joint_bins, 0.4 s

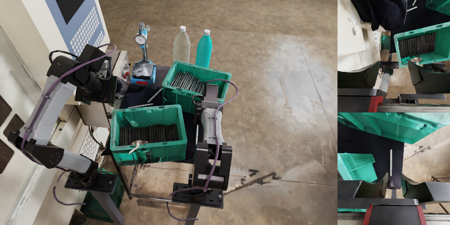R joints 0 70 51 -37 -1 0, 288 -228 118, 56 2 -83, 1 -100 -1, 40. L joints -21 72 100 -92 -11 -19, 199 176 301, 47 2 -88, 2 -100 -1, 87. Camera -326 -149 956, 61 8 -79, 13 -99 0

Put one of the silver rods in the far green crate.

139 138 101 166 136 137 112 128 128 128 128 128 128 255
